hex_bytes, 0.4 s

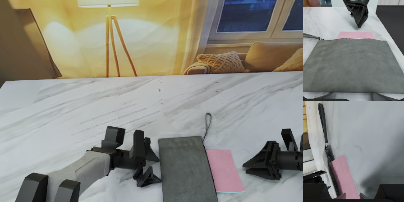R 310 667 348, -71 58 40, 48 81 -33, 27. L 7 686 354, 93 37 6, 7 0 -100, 74. Camera 696, -1 70 71, 100 2 0

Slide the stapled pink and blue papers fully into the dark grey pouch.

8088578477FE7FE7FEA3C7F7800804800800800000
